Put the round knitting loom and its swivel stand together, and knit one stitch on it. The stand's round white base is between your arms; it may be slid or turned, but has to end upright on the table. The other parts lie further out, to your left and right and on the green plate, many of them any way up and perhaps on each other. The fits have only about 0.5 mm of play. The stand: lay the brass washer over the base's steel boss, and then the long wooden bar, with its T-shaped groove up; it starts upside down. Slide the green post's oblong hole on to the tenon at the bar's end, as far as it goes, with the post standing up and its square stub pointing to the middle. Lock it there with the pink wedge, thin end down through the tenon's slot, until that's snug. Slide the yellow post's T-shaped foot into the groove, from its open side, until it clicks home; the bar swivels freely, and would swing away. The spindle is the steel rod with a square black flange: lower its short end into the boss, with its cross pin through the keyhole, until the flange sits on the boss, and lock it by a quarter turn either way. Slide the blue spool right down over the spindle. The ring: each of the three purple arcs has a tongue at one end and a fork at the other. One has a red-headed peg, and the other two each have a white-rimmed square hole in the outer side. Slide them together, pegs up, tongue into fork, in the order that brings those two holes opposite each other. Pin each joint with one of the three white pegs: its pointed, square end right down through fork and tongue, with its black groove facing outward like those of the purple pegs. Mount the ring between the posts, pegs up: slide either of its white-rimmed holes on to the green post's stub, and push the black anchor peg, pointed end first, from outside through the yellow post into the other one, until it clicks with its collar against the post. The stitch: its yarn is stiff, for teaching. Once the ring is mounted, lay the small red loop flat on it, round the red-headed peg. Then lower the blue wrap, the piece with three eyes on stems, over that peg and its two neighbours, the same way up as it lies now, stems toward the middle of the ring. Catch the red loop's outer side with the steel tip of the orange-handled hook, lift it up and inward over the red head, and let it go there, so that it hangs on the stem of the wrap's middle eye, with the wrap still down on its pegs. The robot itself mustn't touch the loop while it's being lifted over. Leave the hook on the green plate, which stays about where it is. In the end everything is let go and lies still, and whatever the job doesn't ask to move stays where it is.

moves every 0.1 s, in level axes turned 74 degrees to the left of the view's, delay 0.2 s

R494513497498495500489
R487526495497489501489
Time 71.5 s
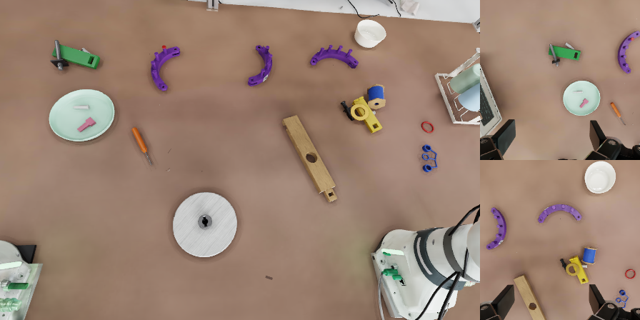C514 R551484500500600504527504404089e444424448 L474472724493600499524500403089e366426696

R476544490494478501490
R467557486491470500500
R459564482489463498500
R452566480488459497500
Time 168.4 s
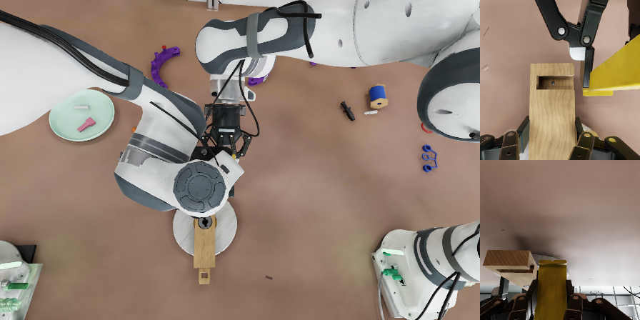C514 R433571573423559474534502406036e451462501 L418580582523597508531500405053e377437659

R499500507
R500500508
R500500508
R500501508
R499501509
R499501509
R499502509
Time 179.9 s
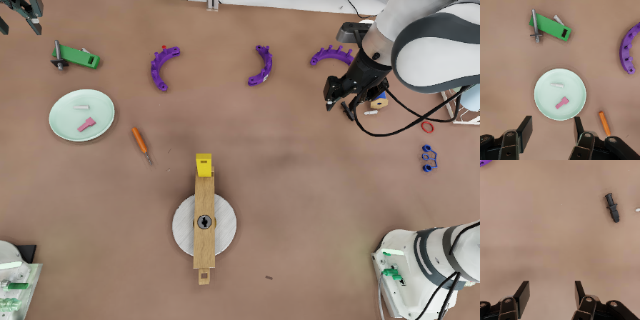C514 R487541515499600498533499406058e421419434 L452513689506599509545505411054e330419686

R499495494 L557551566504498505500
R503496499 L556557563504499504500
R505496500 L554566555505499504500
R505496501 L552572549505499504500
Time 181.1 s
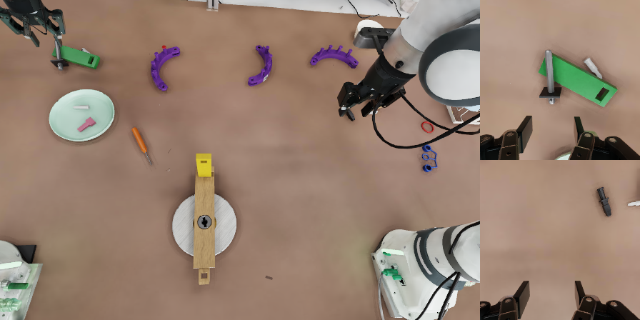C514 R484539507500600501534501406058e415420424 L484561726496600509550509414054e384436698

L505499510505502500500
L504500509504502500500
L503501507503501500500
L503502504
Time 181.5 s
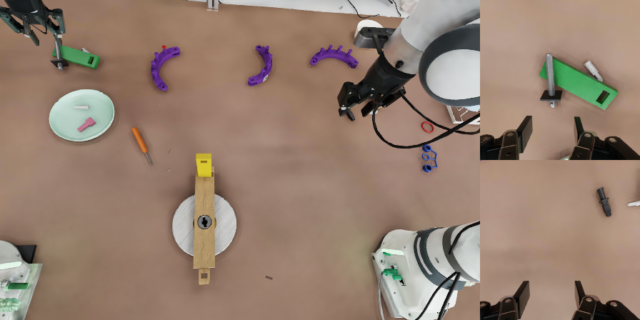C514 R484539507500600501534501406058e415420424 L485562726497599510550510414054e384437698

L503503502
L502503501
L502503500
L501502500
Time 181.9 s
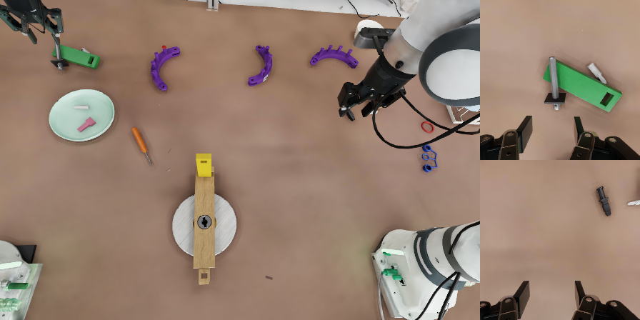C514 R484539507500600501534501406058e415420424 L485561728497599512548512413054e385437698

L501500499
hold
hold
hold
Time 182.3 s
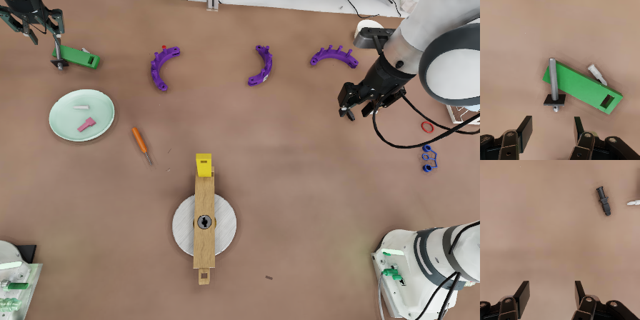C514 R484539507500600501534501406058e415420424 L485562728497599513549513414054e385438699

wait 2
L504493504497499504500
L509487510493498508500
L519491518485497515474
L527498521480497518474
L528506518479499515475
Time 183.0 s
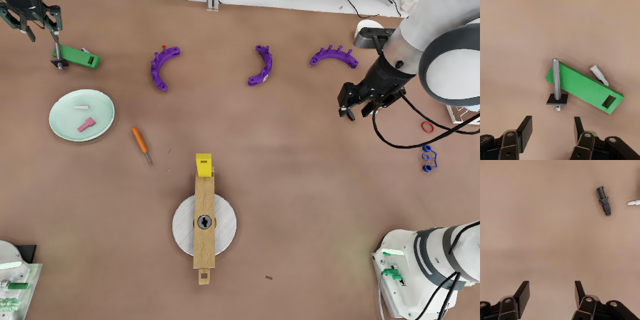C514 R484539507500600501534501406058e415420424 L486559730492599512550514415053e387440700

L531521514478499514490
L525524504481500510500
L525524501481500509500
L521519498482500507500
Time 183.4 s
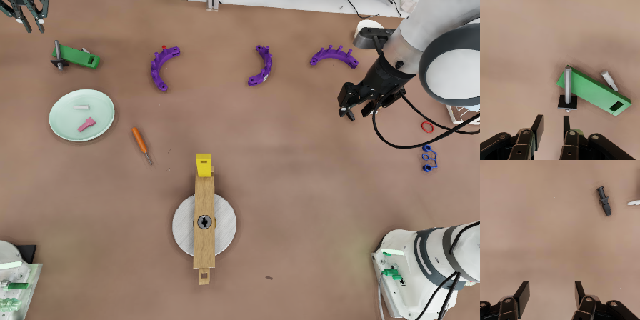C514 R484539507500600501534501406058e415420424 L490558738477597500552512415028e397451706

L514518494485501504500
L508521491488501501500
L504514488490502499500
L502505487491502499500
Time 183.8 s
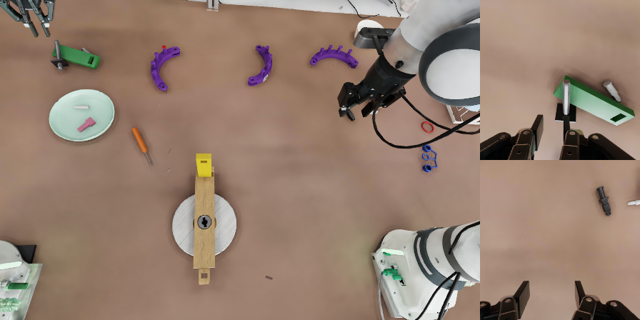C514 R484539507500600501534501406058e415420424 L494567741467594489553509415028e407470711

L503496488491502498500
L504493489492501497500
L503493490492501497500
L503494489492501498500
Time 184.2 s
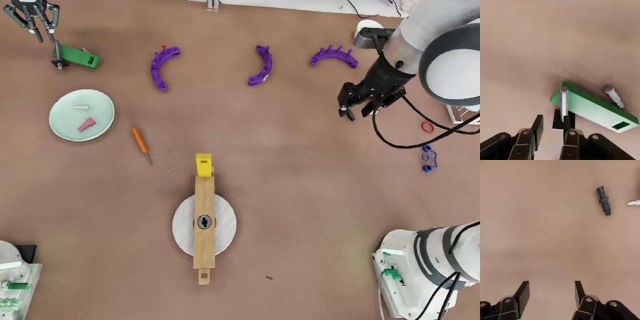C514 R484539507500600501534501406058e415420424 L493571740465593488552509415028e408474712

L501495492493501498500
L500495495495501499500
L498497497497501500500
L498498498
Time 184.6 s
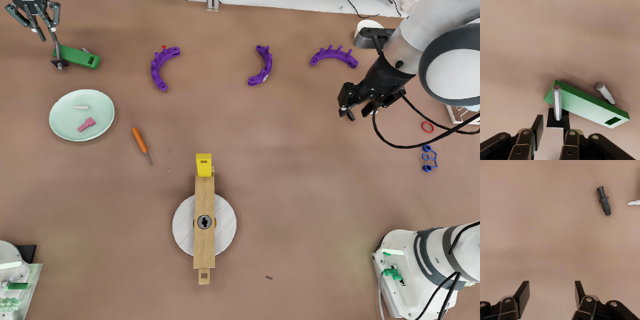C514 R484539507500600501534501406058e415420424 L495570738467593484552503414028e408474713

L499498498
hold
hold
hold
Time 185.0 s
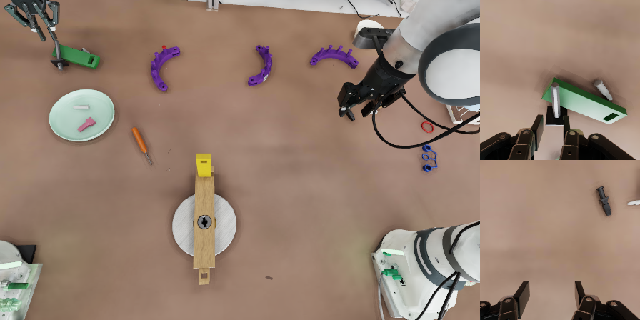C514 R484539507499600501534501406058e415420424 L494570737467593482551501414028e407474713

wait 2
L497506499
L495512498501500499500
L493516497
L493519496
L492517496
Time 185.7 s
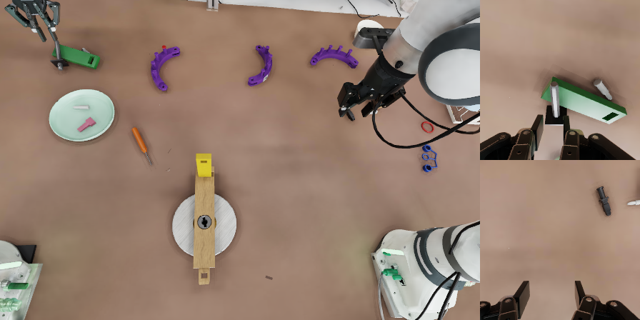C514 R484539507499600501534501406058e415420424 L494570737467593482551501414028e407474713

L493513496
L494509497
L495507498
L495507498
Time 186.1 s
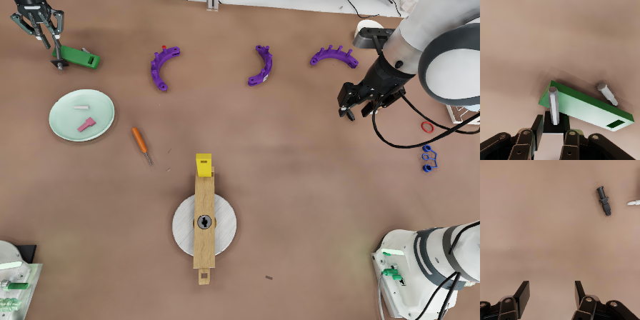C514 R484539507499600501534501406058e415420424 L493576736467593482551501414028e407474713

L495507498
L495508498
L495508498
L496507498
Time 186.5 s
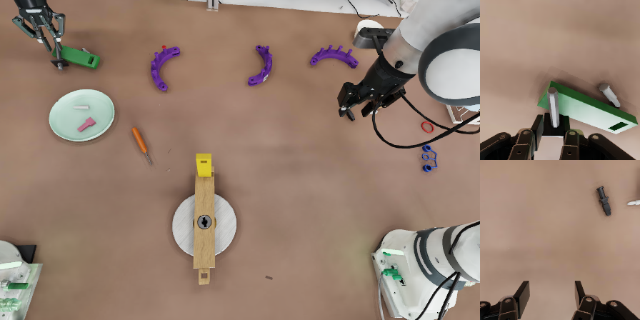C514 R484539507499600501534501406058e415420424 L492577736467593482551501414028e407473713

L496507498
L496506498
L496506498
L496506498
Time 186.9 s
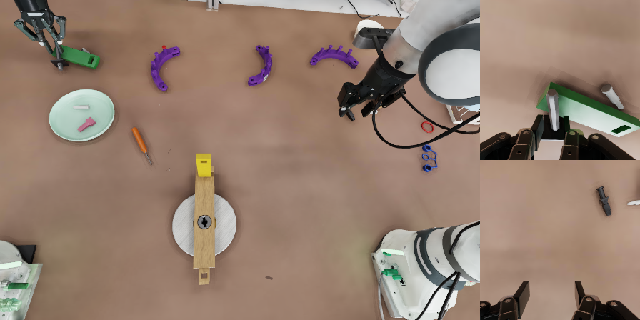C514 R484539507499600501534501406058e415420424 L491579736467593482551501414028e407473713

L497505498
L497504498
L498503498
L498502498
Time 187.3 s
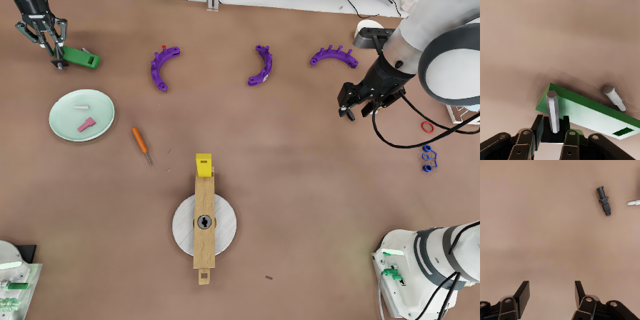C514 R484539507499600501534501406058e415420424 L491581736467593482551501414028e407473713

L498501498
L498501499
L497501499
L497500499
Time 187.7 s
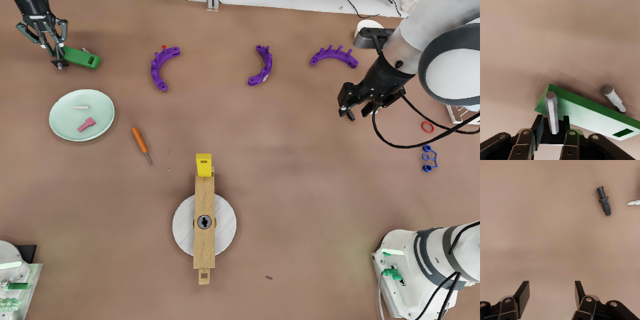C514 R484539507499600501534501406058e415420424 L491581735467593482551501414028e407473713

L498500500
hold
hold
hold
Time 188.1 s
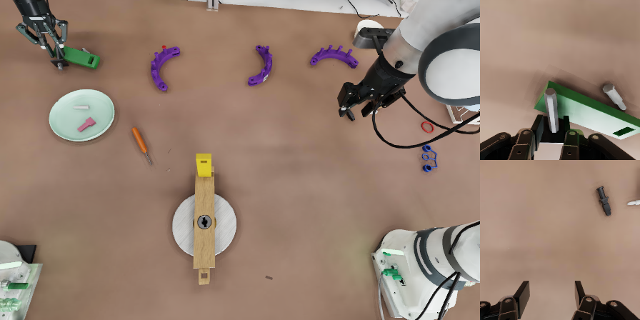C514 R484539507499600501534501406058e415420424 L490581735468593482551501414028e406471713

hold
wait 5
L501501501500500499472
L501501501500500499472
L501501500500500499473
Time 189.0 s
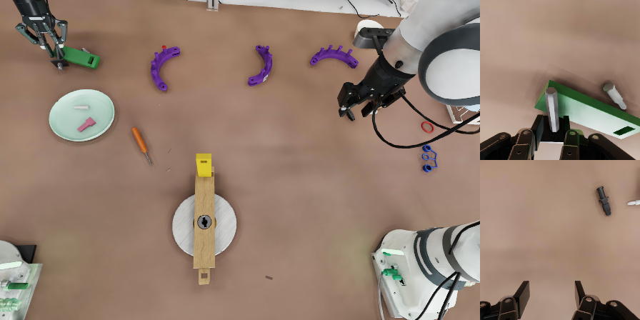C514 R484539507499600501534501406058e415420424 L490581735468593482551501414027e406470713

L499501499500500500488
L499501499500500500488
L499501499500500500488
hold
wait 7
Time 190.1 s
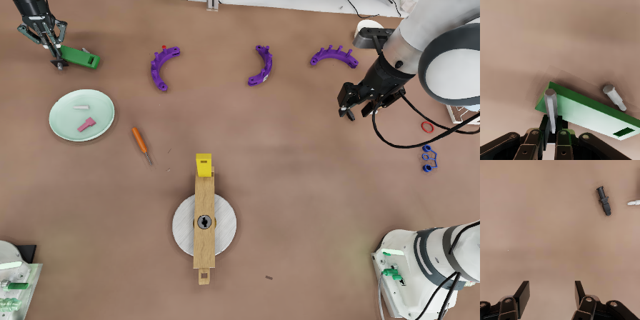C514 R484539507499600501534501406058e415420424 L490581735469593483551501414012e406470713

L499486499
L499471499
L489461481501500497490
L488462481502500497490
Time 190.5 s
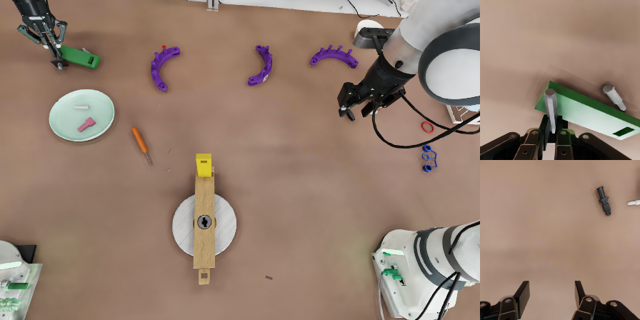C514 R484539507499600501534501406058e415420424 L490581735469593483551501414012e406469712

L475458464504500495490
L464458448506500492490
L454457434507499489490
L445458424509499487490
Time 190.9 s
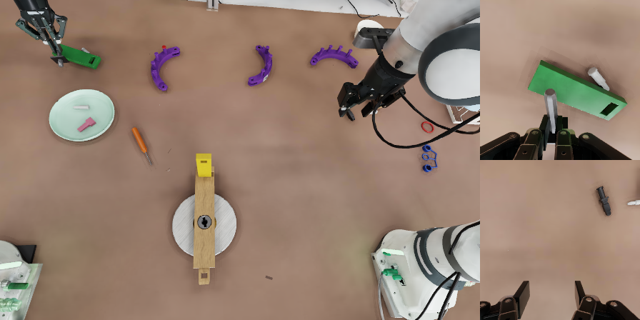C514 R484539507499600501534501406058e415420424 L489573729473595485550500413012e401458708

L440458420509499486490
L438462421510499485490
L440465424511499485490
L443469427512500484490
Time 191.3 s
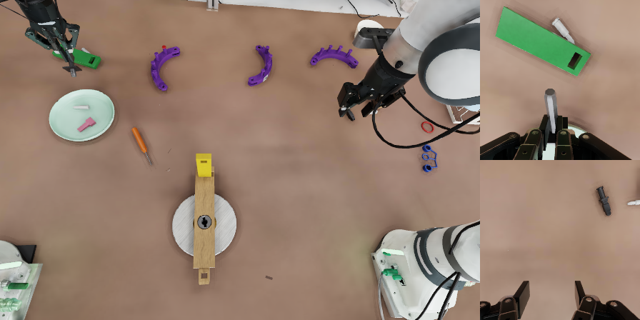C514 R484539507499600501534501406058e415420424 L477565707487599491549499413012e384437697

L447471429513501483490
L451473429513501482490
L453473429513501481490
L456474429513501481490
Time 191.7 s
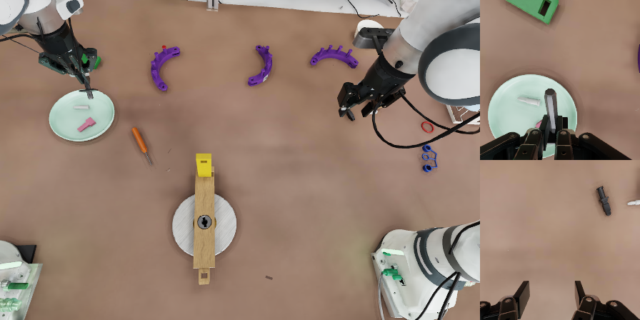C514 R484539507499600501534501406058e415420424 L460559682502600500550499413012e363424688

L458475429513501480490
L461476429512501480490
L463476429512501479490
L465477428512501478490
